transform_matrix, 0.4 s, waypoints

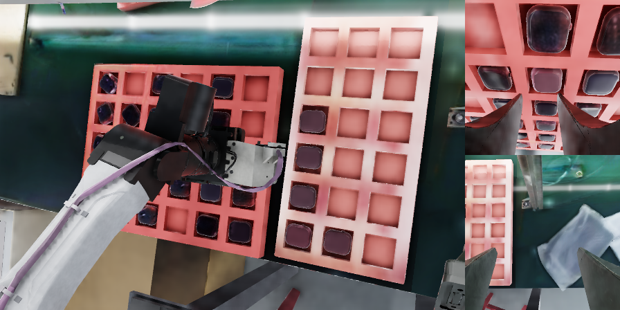R 269 -252 307, 82 -1 -57, -2 -100 -2, 87. L 324 167 55, 6 -1 -100, -100 -1 -6, 37. Camera 319 -169 723, 1 40 -92, 12 -91 -40
right matrix: 0.569 -0.020 0.822 0.269 -0.024 -1.000 -0.008 -0.252 0.822 -0.015 -0.569 0.307; gripper: 0.087
left matrix: 0.008 -0.998 0.063 0.324 -1.000 -0.008 -0.010 0.167 0.010 -0.063 -0.998 0.055; gripper: 0.037

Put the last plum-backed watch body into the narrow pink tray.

right matrix: 0.568 -0.020 0.823 0.269 -0.023 -1.000 -0.008 -0.252 0.822 -0.015 -0.569 0.307
left matrix: 0.026 -0.999 0.032 0.321 -1.000 -0.026 -0.010 0.167 0.010 -0.032 -0.999 0.045; gripper: 0.036
